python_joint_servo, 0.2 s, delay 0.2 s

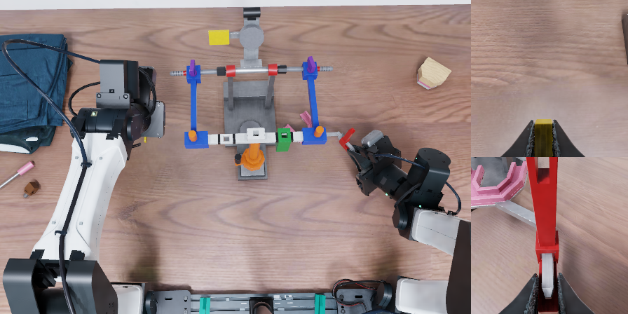R joints -12 88 17 35 -40 -30, 325 -209 63, 74 49 -45, 59 -81 8, 12. L joints -4 86 67 -40 1 2, 375 233 160, 50 -3 -86, -7 -100 -1, 11. Camera 22 55 891, 33 0 -94, -1 -100 0
right.servo_j([-0.203, 1.529, 0.289, 0.610, -0.691, -0.524])
right.gripper.move(0.012)
left.servo_j([-0.064, 1.508, 1.163, -0.702, 0.016, 0.028])
left.gripper.move(0.011)

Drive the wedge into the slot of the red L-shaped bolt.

right.servo_j([0.170, 1.483, 0.172, 0.803, 0.110, 0.080])
right.gripper.move(0.000)
left.servo_j([-0.316, 1.309, 1.258, -0.894, 0.008, 0.031])
left.gripper.move(0.000)
